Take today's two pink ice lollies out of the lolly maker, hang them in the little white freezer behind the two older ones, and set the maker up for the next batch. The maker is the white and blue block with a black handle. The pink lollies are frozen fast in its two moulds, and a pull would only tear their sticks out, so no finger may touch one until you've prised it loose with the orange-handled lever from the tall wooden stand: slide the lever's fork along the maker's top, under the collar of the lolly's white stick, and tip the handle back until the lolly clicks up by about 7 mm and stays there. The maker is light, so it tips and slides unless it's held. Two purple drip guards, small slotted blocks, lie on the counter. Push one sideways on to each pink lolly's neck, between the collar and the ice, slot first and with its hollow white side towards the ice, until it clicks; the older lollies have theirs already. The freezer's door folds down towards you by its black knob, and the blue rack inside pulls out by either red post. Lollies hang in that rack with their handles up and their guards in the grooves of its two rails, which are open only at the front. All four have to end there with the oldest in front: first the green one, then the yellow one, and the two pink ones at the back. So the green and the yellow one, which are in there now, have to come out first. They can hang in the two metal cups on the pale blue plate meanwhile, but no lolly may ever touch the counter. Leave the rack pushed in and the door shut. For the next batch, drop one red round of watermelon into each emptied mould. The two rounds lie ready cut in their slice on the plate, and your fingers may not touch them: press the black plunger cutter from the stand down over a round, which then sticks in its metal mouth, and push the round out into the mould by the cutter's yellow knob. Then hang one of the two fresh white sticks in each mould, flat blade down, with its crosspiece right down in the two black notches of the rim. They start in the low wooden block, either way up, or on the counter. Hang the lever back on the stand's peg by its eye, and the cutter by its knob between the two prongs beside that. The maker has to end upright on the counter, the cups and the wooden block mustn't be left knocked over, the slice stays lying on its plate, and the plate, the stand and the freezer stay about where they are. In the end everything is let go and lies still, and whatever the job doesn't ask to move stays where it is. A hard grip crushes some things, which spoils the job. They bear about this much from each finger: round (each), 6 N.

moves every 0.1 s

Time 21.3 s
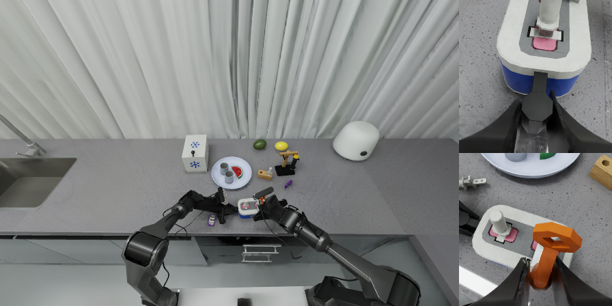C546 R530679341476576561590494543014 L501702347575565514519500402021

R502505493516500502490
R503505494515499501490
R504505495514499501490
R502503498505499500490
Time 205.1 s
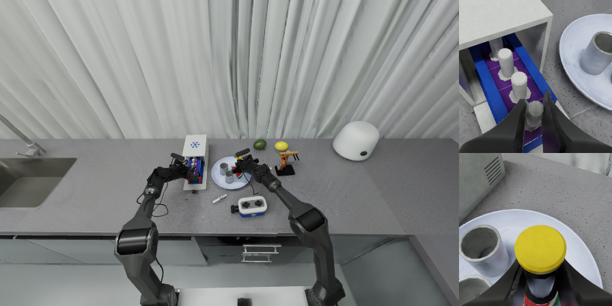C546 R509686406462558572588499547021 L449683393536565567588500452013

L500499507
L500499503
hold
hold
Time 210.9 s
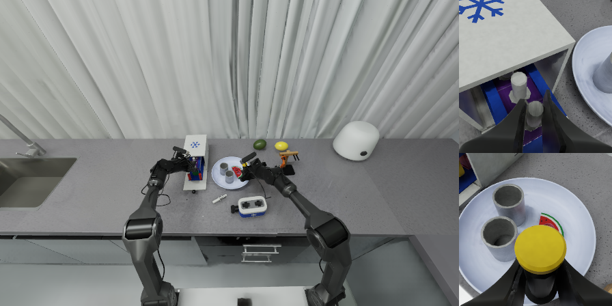C546 R516680388456566560579497561021 L449683402536565567588500453013

R512494462495484497490
R510496467495486497490
R509497465496484499490
R510498461495482501490
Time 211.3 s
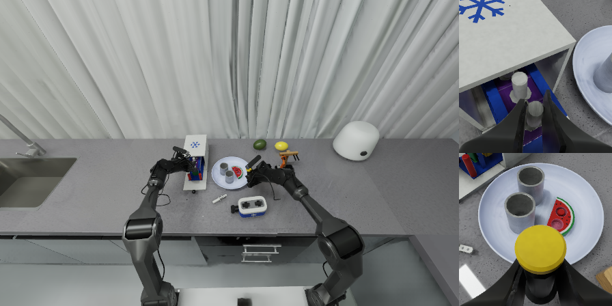C546 R520677379450569553570496571021 L449683403536565567588500453013

R508501465496484501490
R507500462496483504490
R507501459496482506490
R505502463496483506490
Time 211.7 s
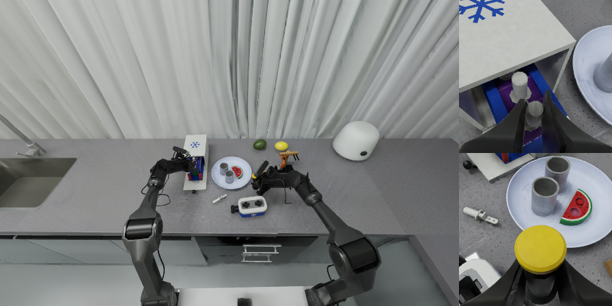C546 R526675367440568543555495584021 L449683403536565567588500453013

R503501464497484508490
R501502466497486509490
R500503468496487509490
R498503471496488509490
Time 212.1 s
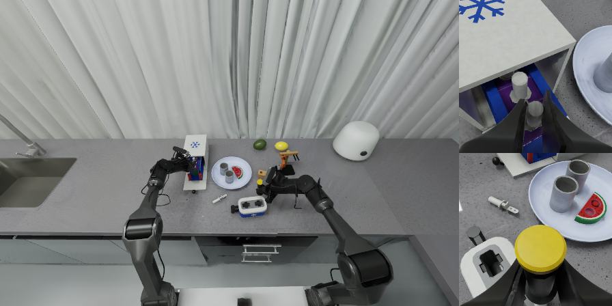C546 R529674359433564538545494589021 L449683403536565567588500453013

R495503477495490508490
R493508482494492508490
R492512485493493507490
R492514486492494507490
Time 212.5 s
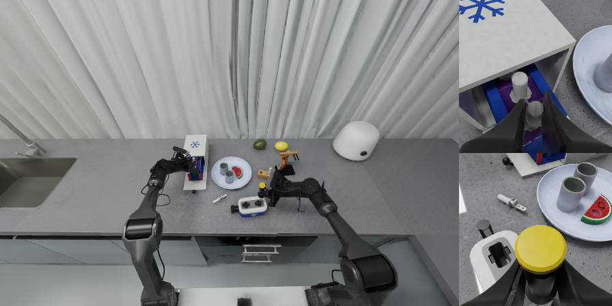C546 R531675356430562537541493591021 L449683402536565567588500453013

R492514487492495507490
R491513488492495507490
R491512489493495507490
R491511489493495507490
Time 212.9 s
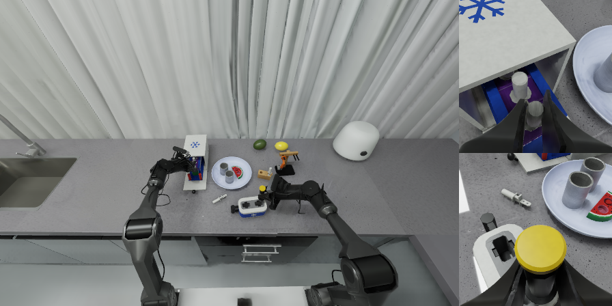C546 R531678355429561535539493592021 L449683402536565567588500453013

R491509490493496507490
R491506491492497507490
R491504492492497507490
R491504492492496507490
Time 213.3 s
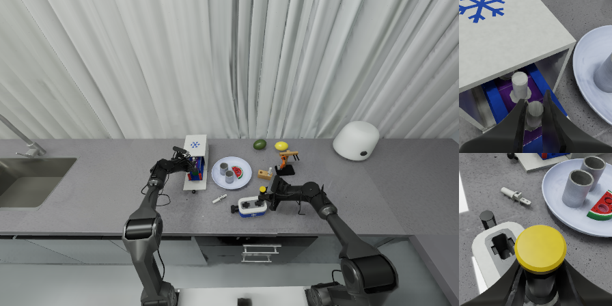C546 R531678355429561536539492592021 L449683402536565567588500453013

R490504492492496507490
R490504491492496507490
R491505491492496506490
R494506493494497504490
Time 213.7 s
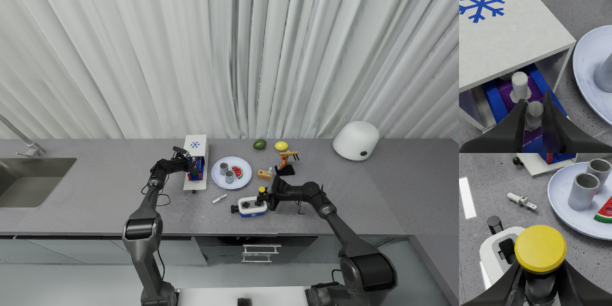C546 R530678354426559533538497592021 L449683402536565567588500453013

R496504495496498502490
R498502498
hold
hold
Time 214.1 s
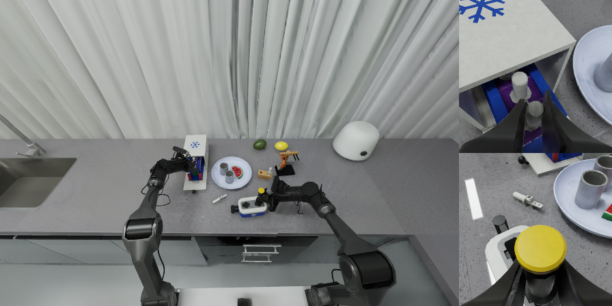C546 R529679353425559530537501593021 L449683402536565567588500453013

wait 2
L500500503
L500500506
L500499509501500500490
L499499508
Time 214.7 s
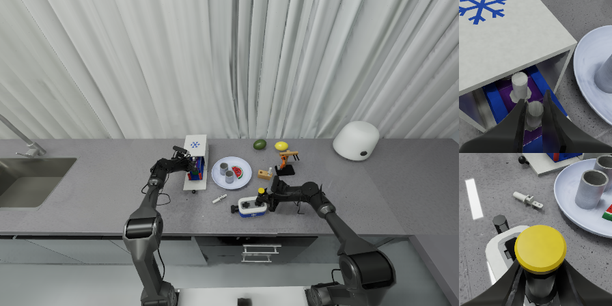C546 R529679353425559529537501593021 L449682403536566566588500452013

L499499506
L499499505
L500499504
L500499504
L500499504
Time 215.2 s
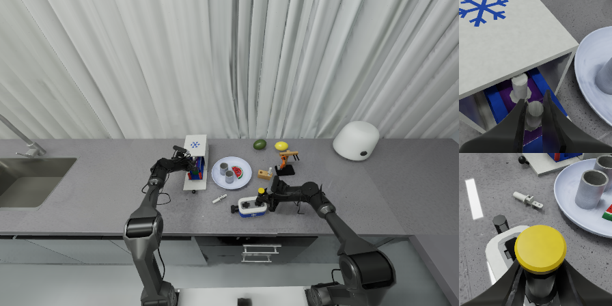C546 R529679353425559529537501593021 L449682404536565567588501452013

L499500504
L500500502
hold
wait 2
L499500501500499500514
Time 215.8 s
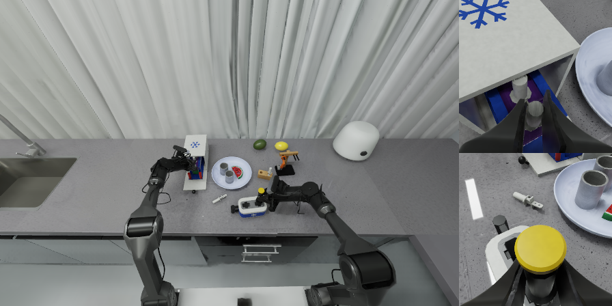C546 R529679353425559529537501593021 L449683404536565567588501452013

L499500501500499500511
L499500501500500500508
L501504498
L502505497
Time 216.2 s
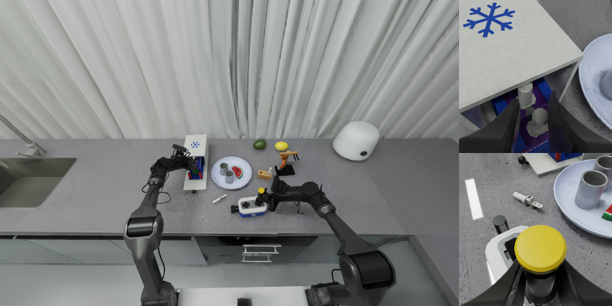C546 R529679353425559529537501593021 L448681406535564569588502453023

L502505497
L501505497
L501504497
L501503498
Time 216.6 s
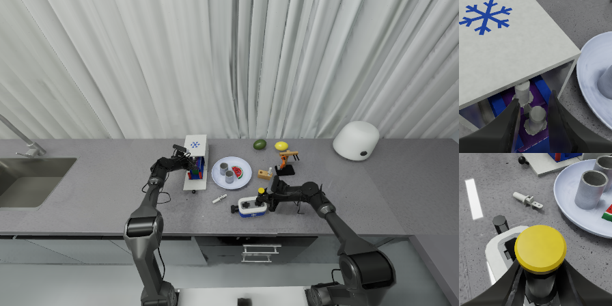C546 R529679353425559529537501593021 L449681405535564568588501453023

L501503499
L497497494
L493492488
L496488480499494501500
